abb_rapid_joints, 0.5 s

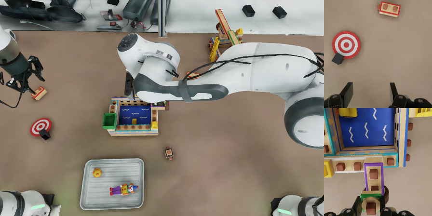R joints 31 50 35 -71 -34 97 -22, 433 3 148, 1 -28 -96, 100 3 0, 30. L joints -24 -15 18 -142 6 127 -79, 440 496 241, -1 -1 -100, 94 -33 0, 58. Camera 11 -1 904, 45 0 -89, 2 -100 1
T_ROB_R: MoveAbsJ [31.2,49.5,34.9,-70.5,-34.0,96.9,-22.0], vmax, fine, tool0;
T_ROB_R: g_MoveTo 30.3;
T_ROB_L: MoveAbsJ [-23.8,-14.6,18.1,-141.9,5.9,127.1,-79.2], vmax, fine, tool0;
T_ROB_L: g_MoveTo 57.9;

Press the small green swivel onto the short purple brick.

T_ROB_R: MoveAbsJ [32.1,51.4,34.6,-67.6,-34.2,96.2,-23.1], vmax, fine, tool0;
T_ROB_R: g_MoveTo 0.0;
T_ROB_L: g_MoveTo 57.7;
